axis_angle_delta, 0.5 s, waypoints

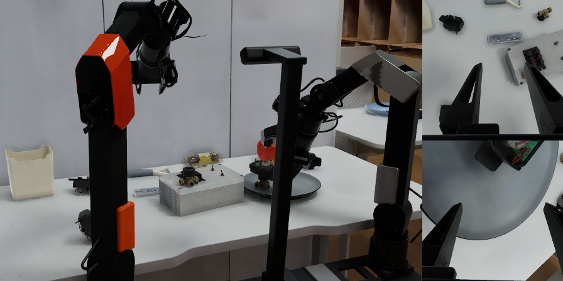R 273 -212 89, 55 -3 -84, 77 -38 51, 82. L 255 177 322, 75 -12 -65, -17 -99 -1, 43. Camera -902 494 528, 89 -36 -26, -38 -93 0

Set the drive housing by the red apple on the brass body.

right position: 7.8 -4.9 -0.2; rotation: -0.65 0.42 0.63 33.3; gripper: 8.3
left position: 0.0 0.0 0.0; rotation: 0.60 -0.63 -0.49 0.1; gripper: 4.4
